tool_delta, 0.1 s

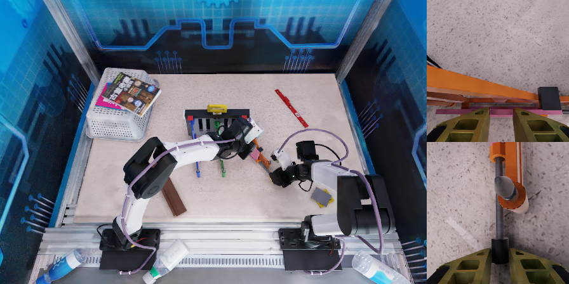R 224 951 383, -49 84 24, 75 27 60, 13. L 129 881 489, 53 73 43, 62 1 -78, 17. Camera 970, -1 87 49, 100 1 0

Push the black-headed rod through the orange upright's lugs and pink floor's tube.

R509503503499500500497 L500500500500500500484
